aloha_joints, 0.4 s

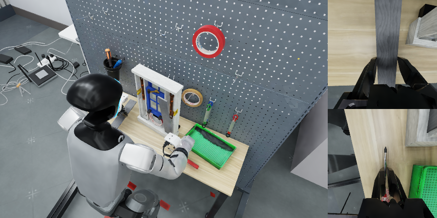R joints -42 -26 20 38 -32 6 63, 268 -140 16, 4 34 -94, 99 -11 1, 5. L joints -42 40 -14 20 -67 65 27, 303 216 61, 34 -1 -94, 5 -100 3, 45. Camera -223 -360 1014, 55 32 -77, 51 -86 0
[-0.739, 0.706, -0.236, 0.341, -1.164, 1.133, 0.463, 0.55, -0.726, -0.459, 0.347, 0.666, -0.564, 0.101, 1.092, 0.06]

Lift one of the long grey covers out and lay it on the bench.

[-0.909, 0.648, -0.339, 0.662, -1.049, 1.090, 0.341, 0.00, -0.725, -0.460, 0.343, 0.680, -0.544, 0.087, 1.087, 0.30]
